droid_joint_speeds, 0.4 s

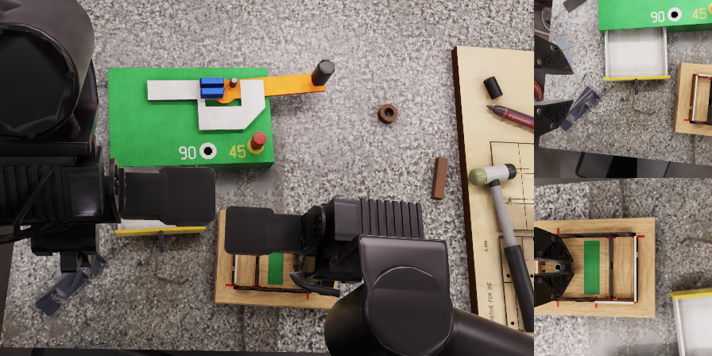R joints -50 -40 90 -127 38 73 83, 297 -103 37, 0 0 -100, 97 26 0, 12. L joints -91 50 -104 -132 127 72 51, 228 158 127, 1 0 -100, -94 -34 0, 30. Camera 142 55 866, 28 -9 -96, 30 -94 18

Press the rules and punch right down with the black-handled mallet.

[0.00, 0.00, 0.00, 0.00, -0.01, 0.00, 0.00, 0.77, 0.00, 0.00, 0.00, 0.00, 0.00, 0.00, 0.00, 0.70]
